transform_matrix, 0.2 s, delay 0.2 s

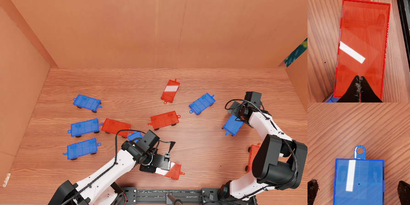R 391 -400 74, 39 -30 -87, -64 -77 -2, 97. L 133 56 80, -10 -42 -90, -98 19 2, 0. Camera 17 54 890, 48 2 -88, 1 -100 -2
right matrix: 0.665 -0.637 0.390 0.391 -0.562 -0.771 -0.300 -0.400 0.491 -0.019 -0.871 0.074; gripper: 0.097
left matrix: -0.169 -0.981 -0.097 0.133 -0.887 0.195 -0.419 0.056 0.430 0.015 -0.903 0.080; gripper: 0.000

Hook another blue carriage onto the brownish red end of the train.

right matrix: 0.669 -0.649 0.362 0.388 -0.570 -0.761 -0.310 -0.399 0.477 0.001 -0.879 0.047
left matrix: -0.169 -0.981 -0.099 0.132 -0.887 0.195 -0.418 0.056 0.429 0.017 -0.903 0.079
